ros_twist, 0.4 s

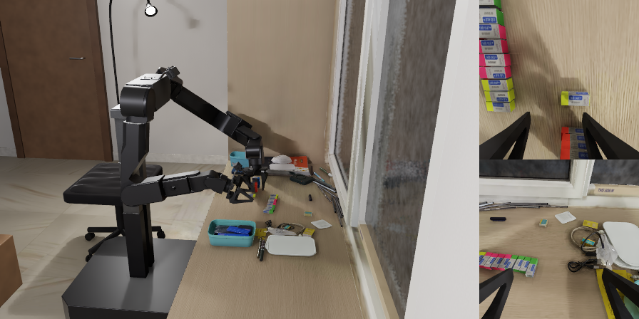R 446 -236 105, 94 -1 -34, 0 -100 3, 99. L 455 -21 40, 8 -18 -98, -98 14 -11, 57. Camera 545 -1772 813, -9 94 -34, 100 9 0

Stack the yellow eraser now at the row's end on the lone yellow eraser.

right_twist: {linear: {x: 0.000, y: 0.000, z: 0.000}, angular: {x: 0.00, y: 0.00, z: 0.00}}
right_gripper: {position: 0.099}
left_twist: {linear: {x: 0.109, y: 0.004, z: 0.005}, angular: {x: 0.01, y: 0.03, z: -0.01}}
left_gripper: {position: 0.049}
